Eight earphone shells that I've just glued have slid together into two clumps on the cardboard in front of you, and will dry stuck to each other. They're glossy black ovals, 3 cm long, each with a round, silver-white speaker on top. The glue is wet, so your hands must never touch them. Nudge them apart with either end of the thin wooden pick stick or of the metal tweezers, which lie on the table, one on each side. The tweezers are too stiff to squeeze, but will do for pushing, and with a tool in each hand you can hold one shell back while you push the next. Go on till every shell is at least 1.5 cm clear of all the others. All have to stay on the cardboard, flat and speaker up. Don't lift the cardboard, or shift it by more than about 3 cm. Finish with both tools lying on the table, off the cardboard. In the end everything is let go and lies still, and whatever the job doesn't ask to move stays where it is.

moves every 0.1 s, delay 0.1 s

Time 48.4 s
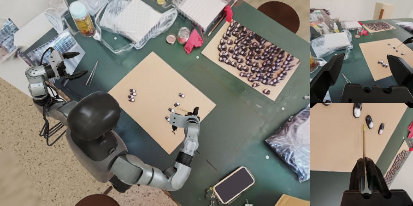C573 R536769321508582557514442580004e514737252 L429725360587525543546494411082e388744321

R496502507
R497502507
R498501507
R498501508
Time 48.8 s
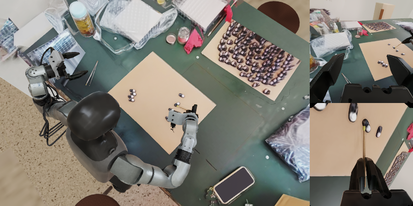C573 R535769323508582557514442581004e514738254 L429725360587525543546494411082e388744321

R498501508
R498501505
R499501502
hold
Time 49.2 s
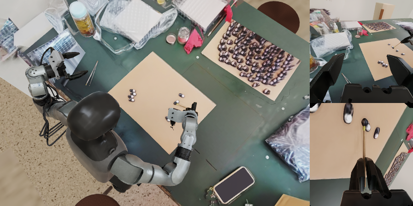C573 R535769325508582557514443581004e514738256 L429725360587525543546494411082e388744321

hold
R502500498
R505498495
R496485500501496499497
R485473506502493498497
